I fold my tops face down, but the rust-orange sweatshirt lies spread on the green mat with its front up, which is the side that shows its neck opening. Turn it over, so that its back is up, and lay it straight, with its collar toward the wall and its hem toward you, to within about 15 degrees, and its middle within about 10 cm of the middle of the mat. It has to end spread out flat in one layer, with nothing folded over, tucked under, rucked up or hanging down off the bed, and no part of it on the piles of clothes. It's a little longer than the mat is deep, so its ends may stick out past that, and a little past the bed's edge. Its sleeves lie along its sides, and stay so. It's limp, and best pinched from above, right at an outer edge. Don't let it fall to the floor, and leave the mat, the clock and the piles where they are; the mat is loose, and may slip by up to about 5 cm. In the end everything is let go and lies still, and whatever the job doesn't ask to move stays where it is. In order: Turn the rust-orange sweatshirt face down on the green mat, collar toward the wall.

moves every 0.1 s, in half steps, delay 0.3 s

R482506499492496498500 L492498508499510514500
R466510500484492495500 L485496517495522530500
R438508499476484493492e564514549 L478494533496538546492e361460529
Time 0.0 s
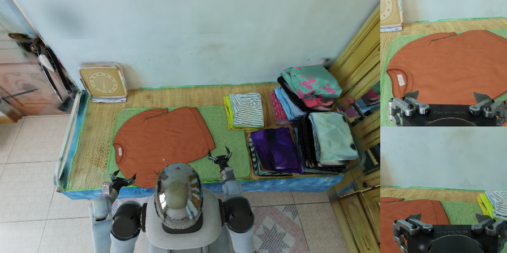C560 R541796387482525595598500518104e565778225 L407801350517559579598499479104e420762205

R420510498470478491492e576524574 L470494544497550558492e336442548
R408508495471476489489 L466502546497554560488
R408504497476478491493 L466504550499554554492
R405510491476476491490 L463508554499554552490
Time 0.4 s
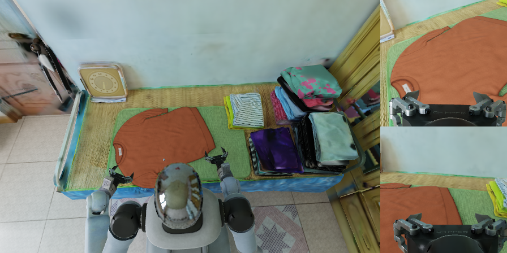C560 R531802385475544586596500528098e576779236 L403800356516566574585528456098e401756211

R407522485473474485493e676418748 L463510556500552550494
R407526481475474485490e599432723 L465512560502552546491
R413520484481476487493e537452684 L465514560500550542494
R411516486486478493491 L463516562500550540491
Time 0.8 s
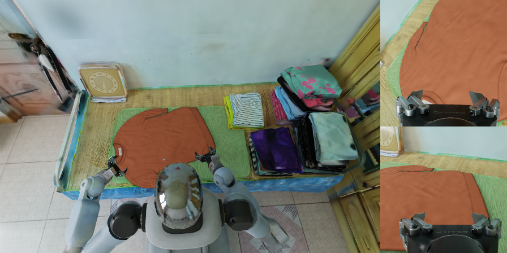C560 R512804383465560572591504541087e601776267 L396800367517572567544555429087e375744226

R409516486490480494494 L463518566502552540493
R409518480490482494490e464490614 L461522570502552540490
R409518476490482494493e457488608 L461524570502552538493
R409518476494482496490 L461528572502552538490
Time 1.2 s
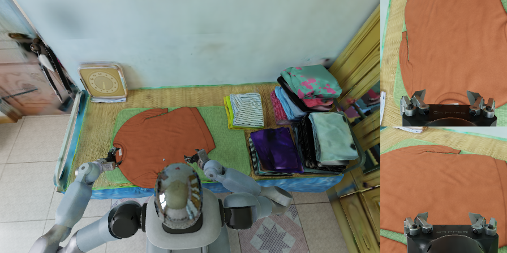C560 R493808379459570558584504554077e607768300 L391803380520576561496563423077e361729247

R407520475496482496493 L459532570502552536493
R408524466494482496490e439504569 L461534570500554536491
R408522468496482498493e439500565 L459540568500552536494
R410524466498484498491 L461540572500552536491
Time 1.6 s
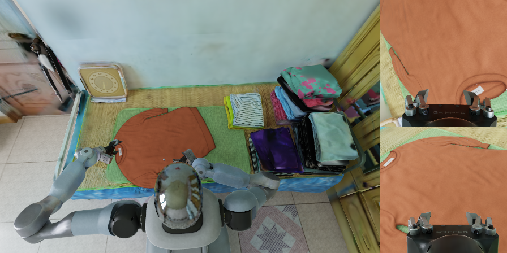C560 R474812373454575547576506565067e597769318 L386806396523580556451559436066e355709274

R408526460498484500493 L465540572500552534493
R408526456500484500491e432504543 L468538578502552534490
R410528456500484500493e432494547 L468538578502550534493
R412528456502482500493 L472538577502550534493
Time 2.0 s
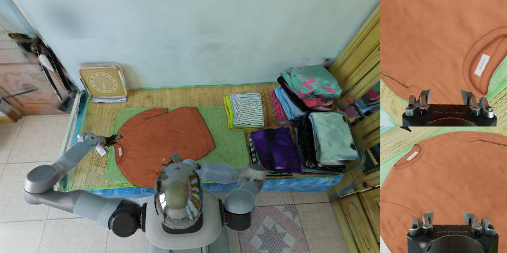C560 R454816365448576540568508573056e583771329 L381813411524585548417543465056e362695303

R414530454502484500495 L474536579504548534500
R413532448502484502500 L476538579504548536500
R411534444502484502500e426490534 L478540579506550538500
R413540440502484502500e424484536 L480540581508550540500
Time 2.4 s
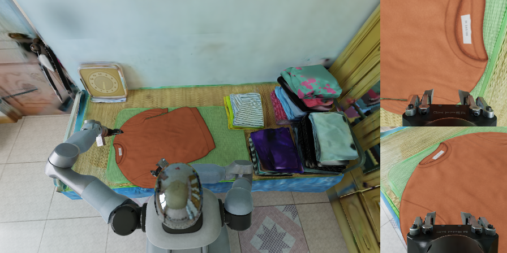C560 R436821356443575534558507581048e569772336 L377821426520589541402521501048e374697326

R411536444504482502500 L480540579508550542500
R429536449502486502500 L485534565506542534500
R444528459502490502500 L489526553505534528500
R473520477e469488514 L485514527505518516500
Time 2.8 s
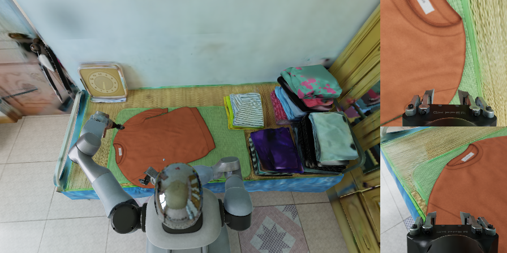C560 R416828343437573528547507588047e554772340 L374828443510591540408493538047e388707341

R492508494e487484517 L494504508502504506500
R502502508 L494500500
hold
hold
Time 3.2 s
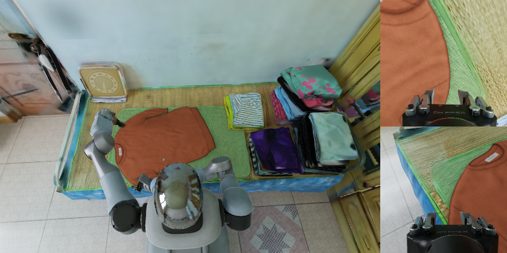C560 R409831338435572525543507590047e546772340 L373832449505591541416481551047e396715347

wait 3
R500518504 L498516500
R500538506 L496532502
R502542504 L500538500
R502534500 L502530502
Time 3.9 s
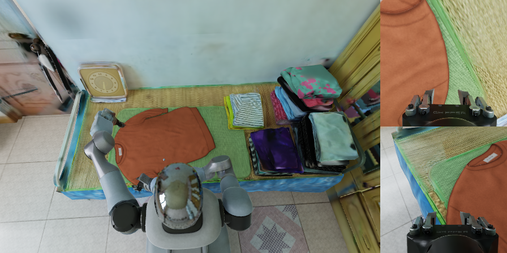C560 R409832338435572526543507590047e546772341 L372832450504591542416481551047e396716347

R500520498 L502516504
R498514496 L504514500
R498510496500500500479e494494506 L504516498498500500478
R500508496500500500479e494494506 L504516496498500500478
